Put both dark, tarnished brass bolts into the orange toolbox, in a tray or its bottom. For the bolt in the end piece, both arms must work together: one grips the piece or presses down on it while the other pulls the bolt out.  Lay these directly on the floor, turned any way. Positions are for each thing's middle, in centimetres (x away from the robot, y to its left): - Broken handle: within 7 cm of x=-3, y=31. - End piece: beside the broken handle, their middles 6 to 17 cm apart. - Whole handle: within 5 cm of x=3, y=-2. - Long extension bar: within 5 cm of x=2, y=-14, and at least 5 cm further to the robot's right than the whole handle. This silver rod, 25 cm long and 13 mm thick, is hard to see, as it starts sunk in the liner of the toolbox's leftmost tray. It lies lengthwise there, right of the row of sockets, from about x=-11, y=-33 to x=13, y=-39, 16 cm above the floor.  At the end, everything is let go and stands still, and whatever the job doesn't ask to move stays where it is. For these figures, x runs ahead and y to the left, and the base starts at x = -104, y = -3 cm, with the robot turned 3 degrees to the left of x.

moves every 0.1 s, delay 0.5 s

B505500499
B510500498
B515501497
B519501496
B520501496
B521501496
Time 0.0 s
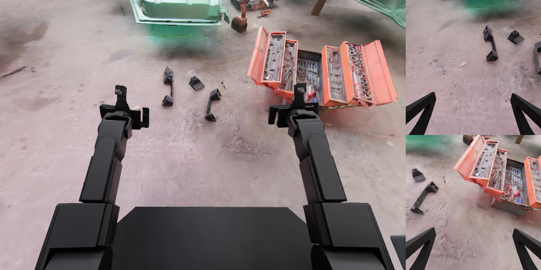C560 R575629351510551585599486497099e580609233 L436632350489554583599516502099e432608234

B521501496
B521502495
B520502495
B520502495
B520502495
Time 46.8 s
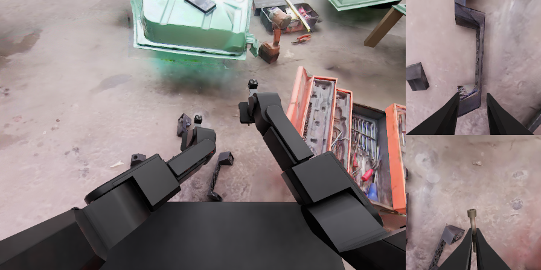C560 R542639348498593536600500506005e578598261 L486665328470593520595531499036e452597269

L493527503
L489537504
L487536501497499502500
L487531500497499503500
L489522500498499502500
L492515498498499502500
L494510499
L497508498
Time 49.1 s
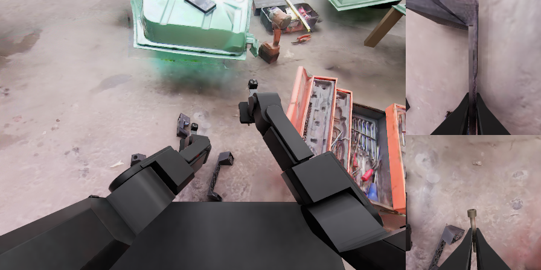C560 R542639348498593536600500506005e578598261 L482684332469593518595531499008e461593275

L505485496502503499493
L504494495501503499493
L500500495501503500493
L497504493
L498504493
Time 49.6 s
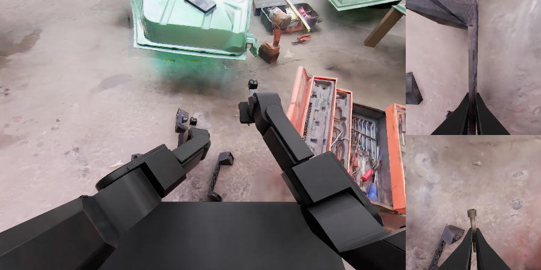C560 R542639348498593536600500506005e578598261 L481674333469593518595532501008e455593275

L498504493
L498504493
L498504494
L499502498
hold
hold
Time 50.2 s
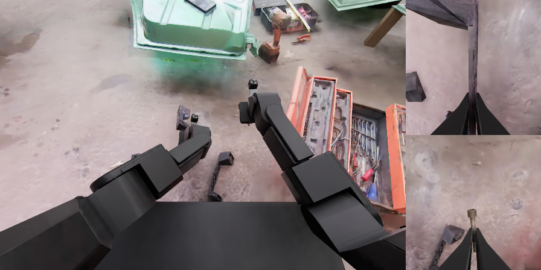C560 R542639348498593536600500506005e578598261 L483672333470593519595531499008e453594274

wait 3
R506498501500501500496 L501498501500503500493
R513496503501502500496 L503496501500506500493
R530491508502506500496 L507490503500513500493
R545485511503510500496 L511486504500519500493
R555483512504512500496 L514482507502523499493
R557483512505512500496 L517481508502525499493
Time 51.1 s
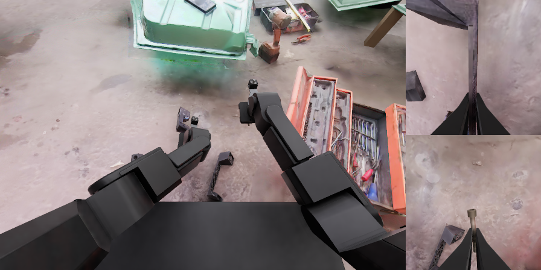C560 R542639348498594535600500506005e579598261 L483672332470593520595531496008e450594273

R558486510505512500496 L519482511502525499493
R559489508505513500496 L521482516503525499493
R560493506505513500496 L521484520503524499493
R560498503504512500496 L520488518502524499493
R562502500502513500496 L519492516502524499493
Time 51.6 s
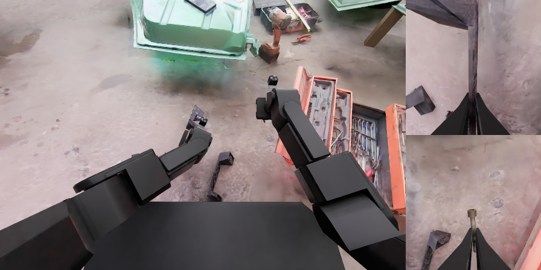C560 R565635351506592539599498489005e586596259 L489668330480594528586531459008e444592275

R564506499501514500496 L517495516502523500493
R557513501501513500496 L512500516501523501493
R551519503501511500496 L510504517501522502493
R532525505500506501496 L508518517501512503493e524494512
R519529505499503501496 L510531517502503503493e540501506
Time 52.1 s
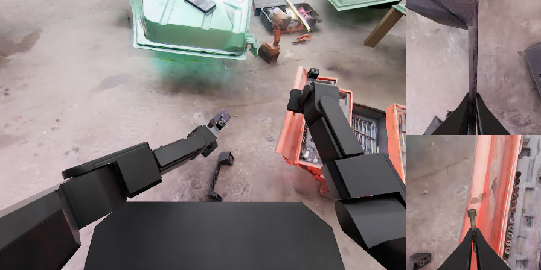C560 R593632354516588545595499468005e595594257 L502665333499594535557529423008e442587281

R508526503498502502496 L513534509
R504520502498502502496 L505531505499498502493
R500512503 L493525504499497503493
R497509503 L489520503499497504493
R495507503 L495512503
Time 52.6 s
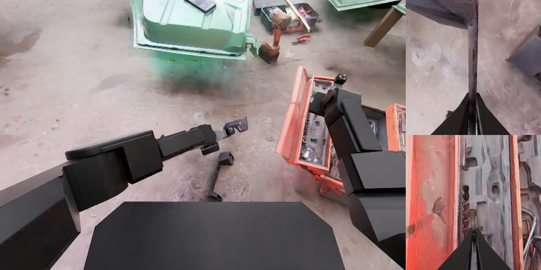C560 R611641356523586545590498457005e599591257 L509673338509593536534531411008e448583286

R496505503 L500507502
R496504503 L503504502
R495505502 L501504502
R495505501500500503514 L500503502
R494505501500500503513 L500502502
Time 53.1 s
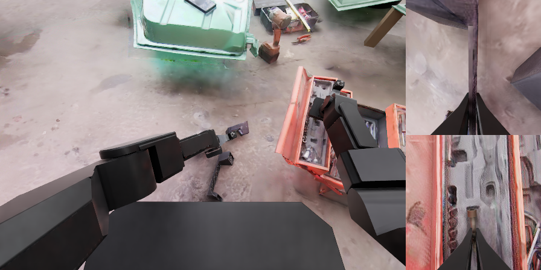C560 R613645357524587544590497456005e598591259 L509681339507593536534531411008e460584286

R495505500499500502510 L501502502500499500529
R495505501 L502501502500499500529
R497497502 L502501502499499501522
R498490502 L500501502
R500476499 L499494503
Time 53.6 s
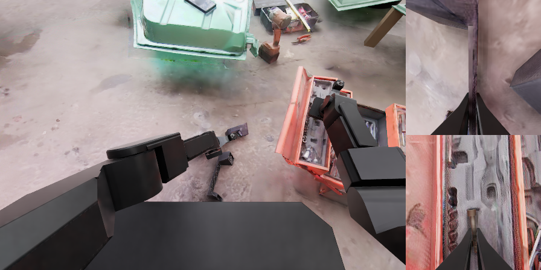C560 R613646357523587544590498457016e598590260 L509683339507593535534531411011e463584286

R501462496501500499500 L499487502
R501459481501498496500 L504469500
R506465464498498493500 L502456497
R504476452497498493506 L506453493498497493500
R498478454498497494506 L511454488494493491500
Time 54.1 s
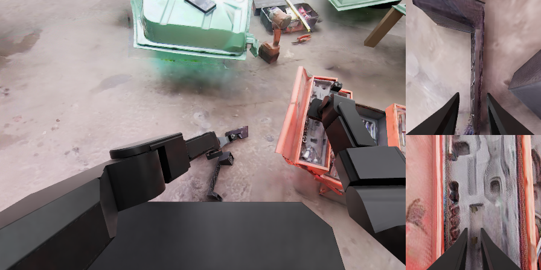C560 R611645356520589541590500456016e599591258 L509684338505594534534530411036e461584286

R495482459498497494505 L511469484490489489500
R496485465498497494500 L509486478487485488500
R494493482500497496500 L499501475484483491500
R494500497501498497500 L497504477483483491500
R497501501 L496501482484482492500
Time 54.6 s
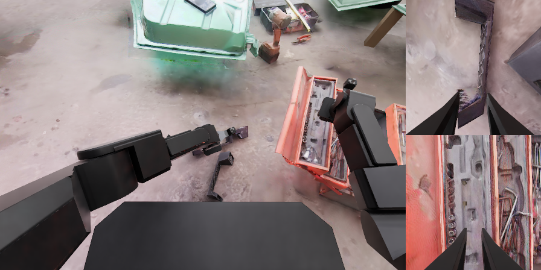C560 R610632339523591535590494456021e603592247 L507666336503595530541526412036e447584285

L497499484485482491500
L499501481485482491500
Re507496501 L497503481484482492500
Re508495501 L498502479484483491500
L498501479485482491500
